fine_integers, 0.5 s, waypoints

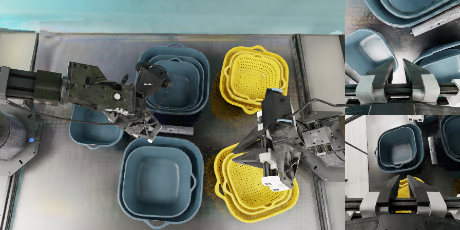R -58 -137 211, -13 69 -71, 94 -14 -30, 14. L 32 107 108, 6 11 -99, -50 -86 -12, 16. Camera -129 12 716, 29 -2 -96, 2 -100 3
-5763,-13747,21072,-19098,-14652,-4543,1439,3222,10735,10782,-29180,7898,-423,1591

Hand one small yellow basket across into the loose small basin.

-12118,-15373,15797,-23782,-16494,-1548,1379,-67,6170,12592,-26800,16883,217,1622
